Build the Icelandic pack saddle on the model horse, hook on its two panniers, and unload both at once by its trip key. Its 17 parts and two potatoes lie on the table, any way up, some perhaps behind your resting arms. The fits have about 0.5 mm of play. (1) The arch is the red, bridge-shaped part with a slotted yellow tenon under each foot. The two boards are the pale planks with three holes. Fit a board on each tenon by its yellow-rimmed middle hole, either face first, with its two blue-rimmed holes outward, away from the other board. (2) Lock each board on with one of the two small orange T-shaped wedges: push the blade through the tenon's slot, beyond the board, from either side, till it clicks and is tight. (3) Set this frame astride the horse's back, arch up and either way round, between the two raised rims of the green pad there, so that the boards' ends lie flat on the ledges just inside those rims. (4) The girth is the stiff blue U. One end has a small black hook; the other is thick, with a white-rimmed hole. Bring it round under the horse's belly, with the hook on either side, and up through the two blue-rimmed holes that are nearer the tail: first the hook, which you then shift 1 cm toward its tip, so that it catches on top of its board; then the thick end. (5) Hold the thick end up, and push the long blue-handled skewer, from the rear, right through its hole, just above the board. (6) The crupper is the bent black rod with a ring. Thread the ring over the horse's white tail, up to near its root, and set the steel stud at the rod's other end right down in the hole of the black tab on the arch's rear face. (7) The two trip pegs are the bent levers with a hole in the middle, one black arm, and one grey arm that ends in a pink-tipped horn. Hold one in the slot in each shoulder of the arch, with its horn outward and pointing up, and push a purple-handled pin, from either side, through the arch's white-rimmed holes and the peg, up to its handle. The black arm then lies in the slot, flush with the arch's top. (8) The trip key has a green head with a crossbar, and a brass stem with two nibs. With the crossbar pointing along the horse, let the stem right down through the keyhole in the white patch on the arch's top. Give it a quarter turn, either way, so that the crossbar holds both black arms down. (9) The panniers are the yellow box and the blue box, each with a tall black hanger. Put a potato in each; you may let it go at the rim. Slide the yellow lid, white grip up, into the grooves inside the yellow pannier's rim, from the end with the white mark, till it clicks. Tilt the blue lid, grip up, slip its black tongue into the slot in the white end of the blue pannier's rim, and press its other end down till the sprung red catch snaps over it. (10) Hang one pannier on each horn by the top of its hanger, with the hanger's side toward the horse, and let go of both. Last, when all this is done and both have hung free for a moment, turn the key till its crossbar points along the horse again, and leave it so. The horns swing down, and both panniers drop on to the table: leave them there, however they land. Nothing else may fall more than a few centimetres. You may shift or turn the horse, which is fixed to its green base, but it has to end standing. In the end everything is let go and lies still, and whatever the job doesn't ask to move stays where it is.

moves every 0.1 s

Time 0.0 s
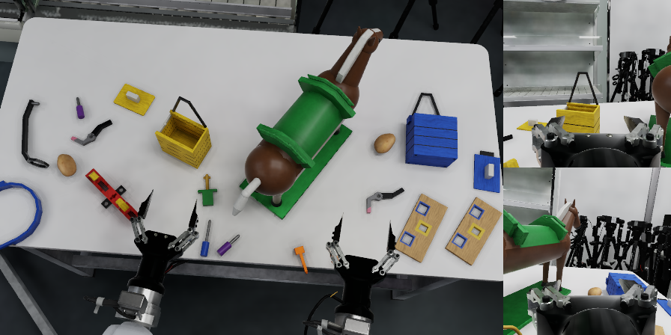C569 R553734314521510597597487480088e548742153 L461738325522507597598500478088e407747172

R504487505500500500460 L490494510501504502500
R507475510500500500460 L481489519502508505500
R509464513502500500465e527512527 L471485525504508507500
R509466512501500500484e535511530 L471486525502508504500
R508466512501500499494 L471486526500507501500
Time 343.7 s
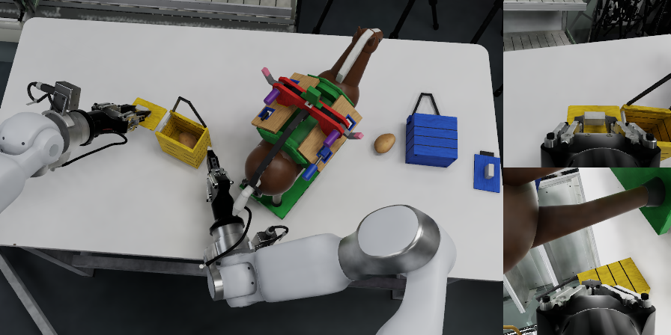C569 R474750356475509596477596485000e558682288 L439748376547568555586479452030e370654261

R494503504
R496503503e502511498
R498502502e504510498
R502502502
hold
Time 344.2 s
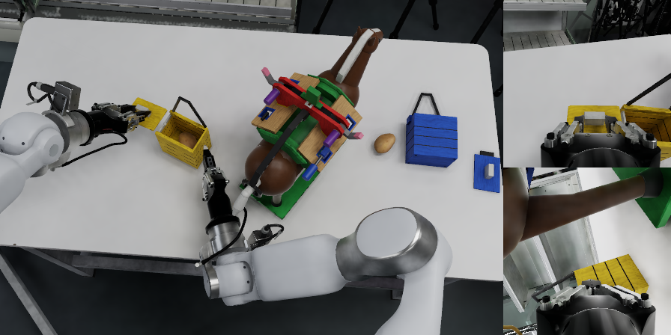C569 R472750357475509596477596484000e558684288 L439748376547568555586479452030e370654261

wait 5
L500500498
L500500497
hold
hold
hold
hold
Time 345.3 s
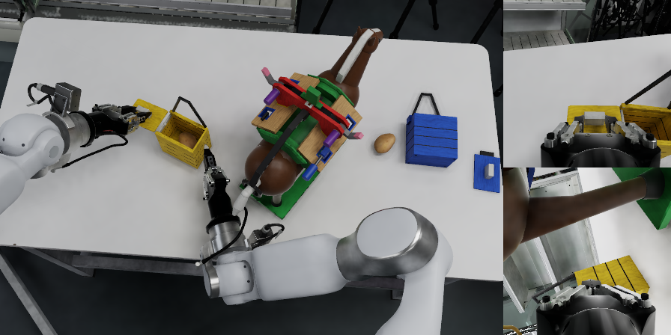C569 R472750357475509596477596485000e558684288 L440748375548568555585479452030e370654261

hold
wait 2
L502500500501500501490
L505500499
L506501498
L505500498
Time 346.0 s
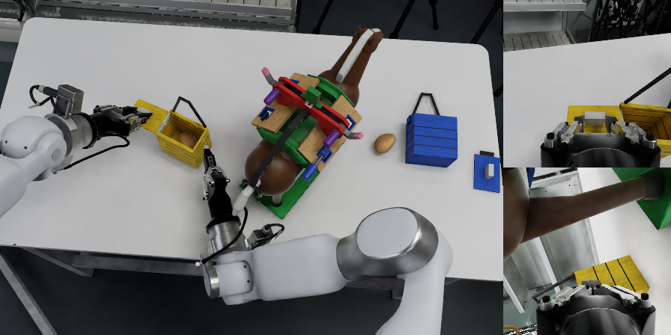C569 R472750357475509596477596485000e558684288 L440748375547568556586481452030e370654261

L504502499
L504503499
L503503499
L502502499
L502501499
L502501499
L502501499
L502501499
L502501499
L502501499
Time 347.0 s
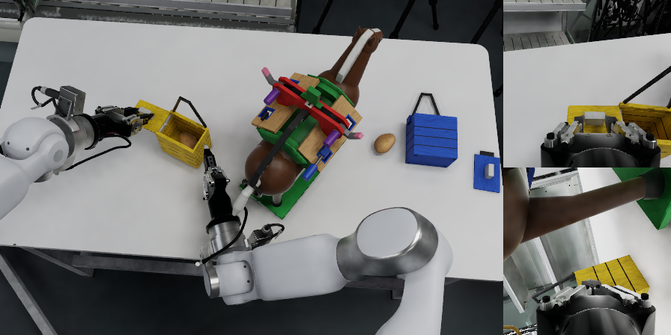C569 R472750357475509596477596485000e558684288 L441748375547568556586481452030e370654261

hold
hold
L501500499501499501490
L501499499502499503490
L502498498502500504490
L500496500503500505490
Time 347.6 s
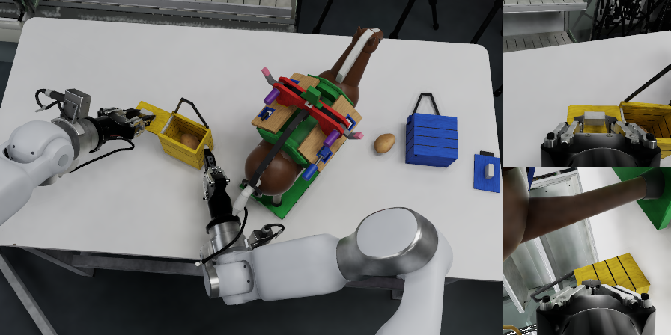C569 R472750357475509596477596485000e558684288 L442749374544569558587485453030e370654261

L501496501503500505490
L501496501503500504490
L501496501503500504490
L502496500502500504490
L502496500502500504490
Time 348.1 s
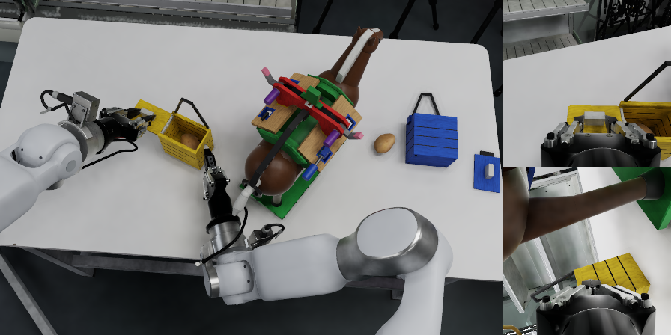C569 R472750357475509596477596485000e558684288 L442748374538570561588493452030e370652261

L503496500503501504490
L503496500503501504490
L503496499502500503490
L503497499
L503497500
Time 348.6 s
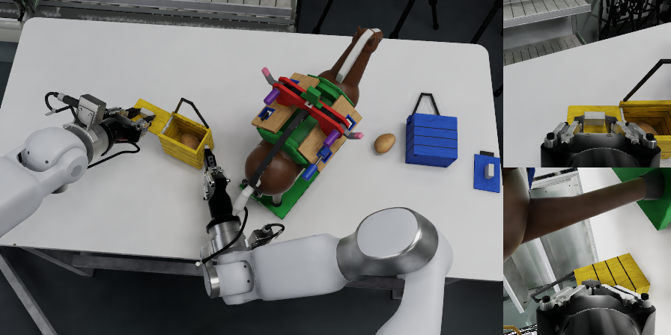C569 R472750357475509596477596485000e558684288 L442747374535570562588499452030e371651261

L503497500
L503497500
L503498500
L502499500
L502499500
L502499500
L502499500
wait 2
R502500498 L500500500499500497490
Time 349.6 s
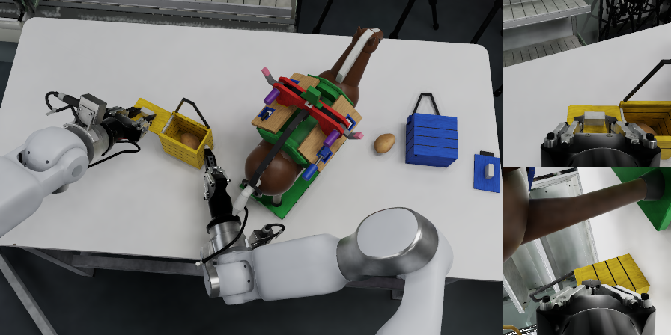C569 R473750358475509596477596485000e559684288 L442746374535569563588499452030e371651261

R504500497 L499500501498500495490
R503500497 L497502501498500496490
R501500498 L493503501497499496490
Re506506498 L491504502496498494490
Re506507497 L489504503496498493490
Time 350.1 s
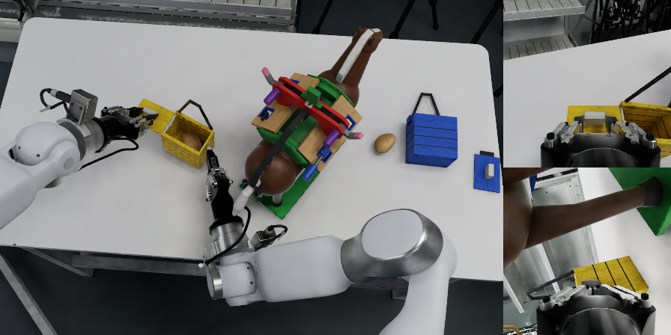C569 R474751357475509596477596485000e560685287 L444746374543568559586487451030e370652261

L488503503497498494490
L488503503498498497490
L487503504
L488502504
L489501504
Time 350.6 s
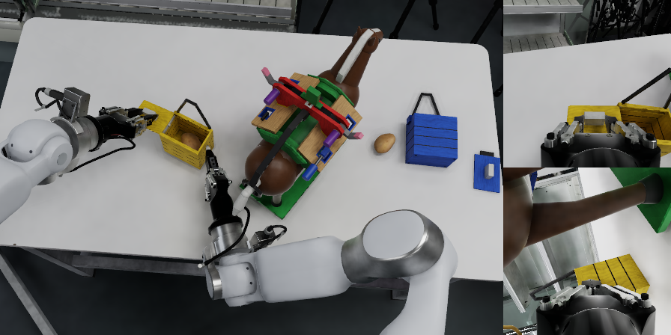C569 R473750357475509596477596485000e561686287 L443747373547568557586481452030e370653261

L489501504
L489502504
L491501503
L495501502
L497500501
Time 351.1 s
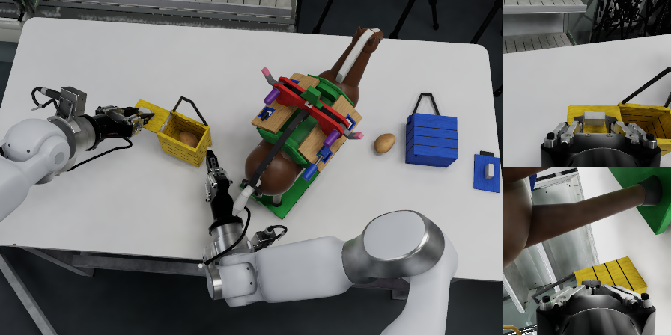C569 R473750357475509596477596485000e561686287 L441747374545568557586482453030e369654260

hold
hold
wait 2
L497500501500497501490
L494499502500494501490
hold
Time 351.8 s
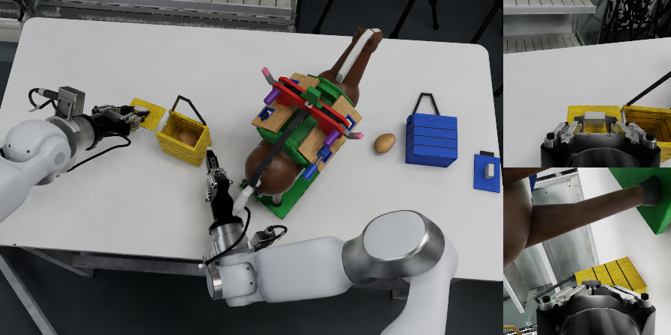C569 R473750357475509596477596485000e561686287 L439747375541569560589483458030e369654260

L503500498
L503500498
L502500498
L502500499
L502500499
L502501499
L502501499
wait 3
L500503500499501498490
L500505500498502497490
L496504502
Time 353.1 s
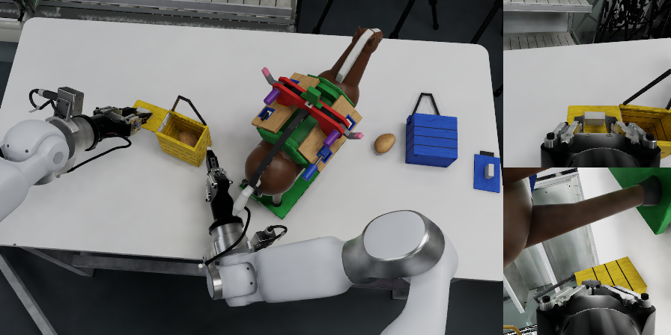C569 R473750357475509596477596485000e561686287 L440748375545568558588480457030e369654260

L496502502
L498501501
L498501500
L498501500
L498501500
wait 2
L501500499
L503500498501499500490
L505500498
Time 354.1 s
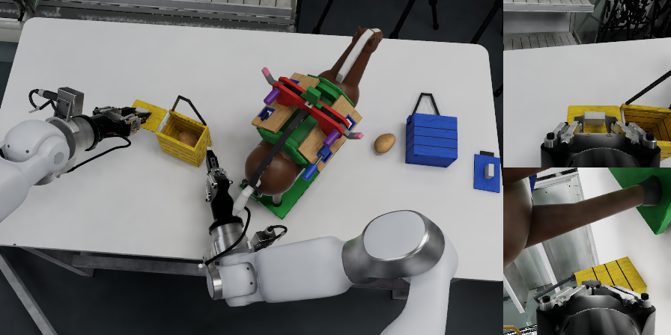C569 R473750357475509596477596485000e561686287 L440748375544568559588481457030e369654260

L506499497
L504501498
L503502499
L502502499
L502501499
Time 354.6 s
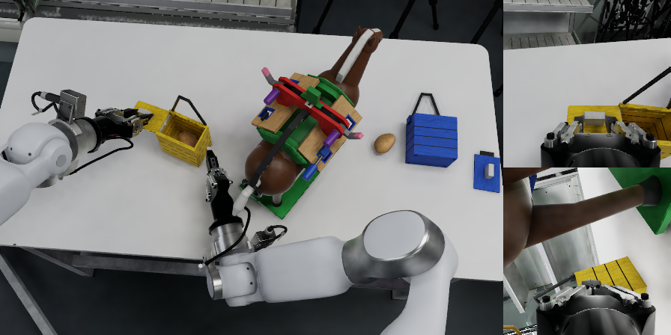C569 R473750357475509596477596485000e561686287 L441748374544568559588480457030e369654260

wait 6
L501500499500500502490
L501499499501500504490
L502498499502500505490
L502498499502500505490
L502498499502501505490
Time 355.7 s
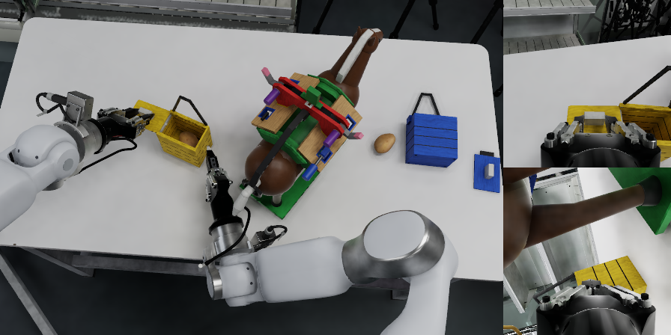C569 R473750357475509596477596485000e561686287 L441748374539569561590487457030e370653261

L502498499502501505490
L502498498501500504490
L502498498501500504490
L502498499502500504490
L502498499502501504490
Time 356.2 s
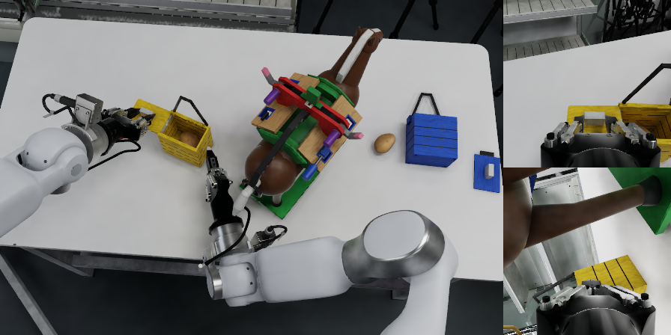C569 R473750357475509596477596485000e561686287 L442747374534569563590495457030e370652261

L502498499502501504490
L502498499501500504490
L501499499
hold
hold
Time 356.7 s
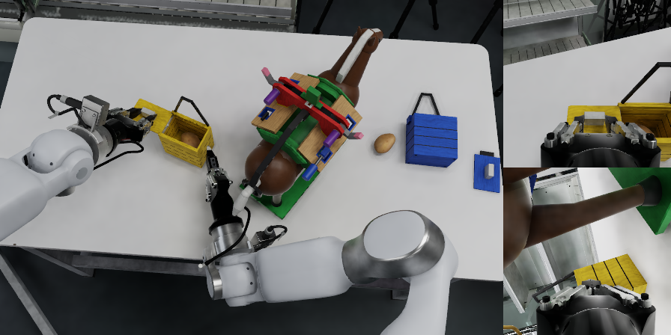C569 R473750357475509596477596485000e561686287 L442746374532570564590499457030e371651262

hold
L502500499
L504500498
L506500497
L507500497
L508500497
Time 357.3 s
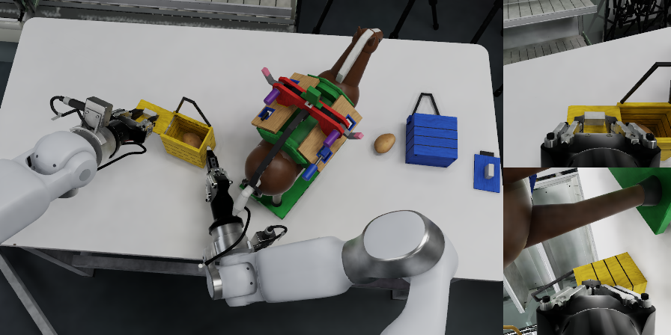C569 R473750357475509596477596485000e561686287 L444746373531570565590499457030e371651262

L508501497
L508501496
L507501496
L511501495
L514501494
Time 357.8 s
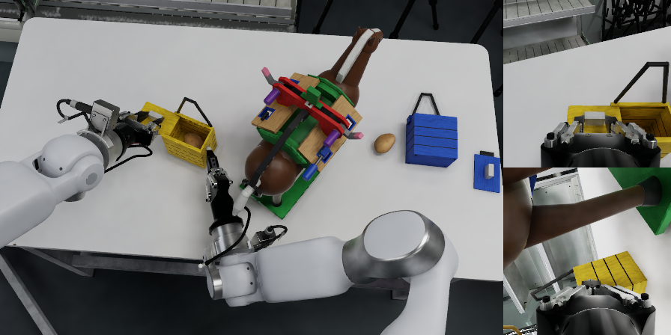C569 R474750357475509596477596485000e561686287 L448746371531570565590499457030e372650263

L518501492
L517501492
L518501492
L518501492
L518501492
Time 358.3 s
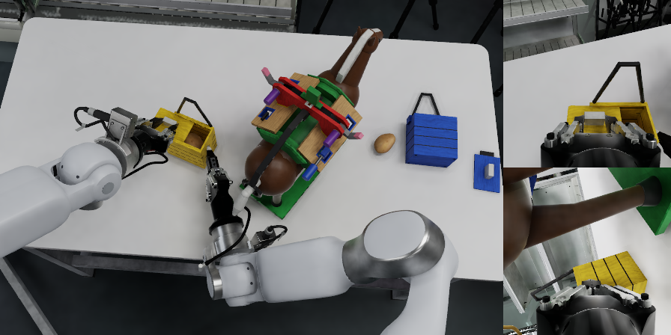C569 R474750357475509596477596485000e561686287 L455746368531570565590499457030e375650265

L517501492
L516501493
L514501494
L512501495
L507501496
